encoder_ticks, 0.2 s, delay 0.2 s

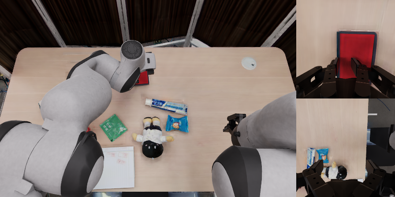R joints 0 -41 -1 -153 0 112 46, 330 -248 324, 0 1 -100, -100 2 0, 85. L joints -16 48 -1 -92 16 153 8, 718 46 35, 26 4 -96, -96 -12 -27, 27. Camera 245 -23 901, 37 0 -93, 1 -100 0
2053,1581,2042,306,2053,3323,2573,85,1870,2596,2037,1006,2227,3791,2141,27

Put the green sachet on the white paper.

2069,1610,2068,316,2071,3342,2597,41,1896,2436,2012,887,2177,3767,2110,75
